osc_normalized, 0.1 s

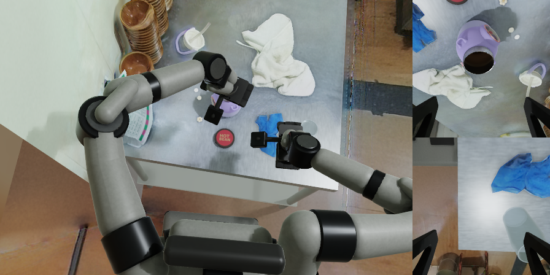R 317 -183 192, 4 -1 -100, 100 0 4, 89. L 463 6 265, 31 -2 -95, 31 95 9, 89. Camera -1 30 1224, 31 2 -95, 9 -100 1

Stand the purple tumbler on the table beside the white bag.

[0.000, 0.000, 0.000, 0.000, 0.000, 0.000, -0.97, 0.072, 0.003, -0.109, -0.003, 0.027, -0.068, -0.99]
